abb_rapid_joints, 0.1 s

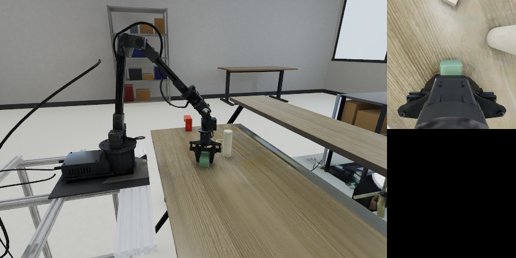R joints -9 8 39 3 42 -75, 257 -41 17, 2 -1 -100, 89 -45 3, 30. Camera 54 -621 339, 26 91 -34, 96 -27 0
MoveAbsJ [-9.4,7.6,38.8,2.9,41.7,-74.8], vmax, fine, tool0;
g_MoveTo 29.9;

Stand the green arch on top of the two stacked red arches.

MoveAbsJ [-7.2,4.1,38.0,2.6,46.8,-73.4], vmax, fine, tool0;
g_MoveTo 0.0;
